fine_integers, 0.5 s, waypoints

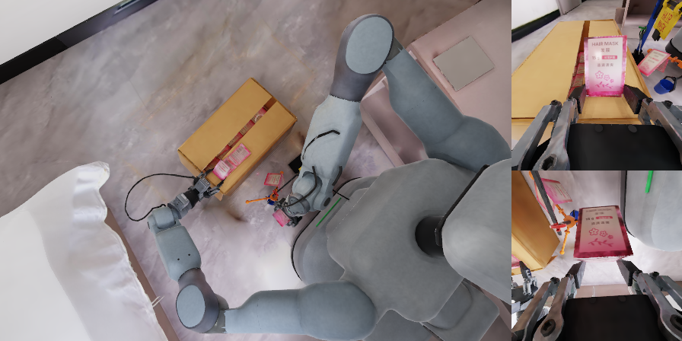R 187 152 341, -4 33 -94, -99 13 9, 59. L 484 184 233, -2 -85 -53, -100 5 -3, 59. Camera 289 177 1285, 9 -10 -99, -75 -66 0
18655,15172,34052,-19059,22175,4210,5873,48371,18350,23276,15543,-16530,8963,5883

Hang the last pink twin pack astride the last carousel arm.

16520,15140,27302,-19173,22106,4271,1838,48166,18881,22907,15682,-16540,8831,4992
